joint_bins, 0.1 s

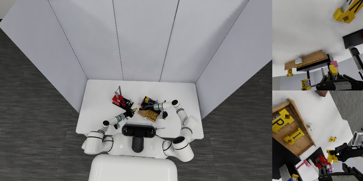R joints 41 100 -119 -41 118 59 129, 388 -22 156, 10 81 -58, -61 51 61, 50. L joints -2 -117 110 69 -96 -29 -75, 379 58 101, 61 -64 -47, 77 63 15, 14. Camera -151 -2 1458, 48 3 -88, 7 -100 0

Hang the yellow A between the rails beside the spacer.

128 128 128 128 128 128 128 206 130 125 128 129 129 131 131 0
